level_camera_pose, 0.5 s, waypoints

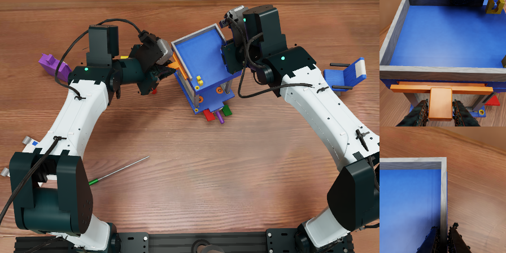R 99 683 442, -32 71 63, 89 1 45, 5. L -48 699 395, 78 51 38, 44 0 -90, 18. Camera 899, 0 95 33, 100 0 0
R525671361468571563589501545005 L488675349578551538544500410018

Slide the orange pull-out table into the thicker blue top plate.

R525671361469570564590500544003 L490675350578550538544500410015
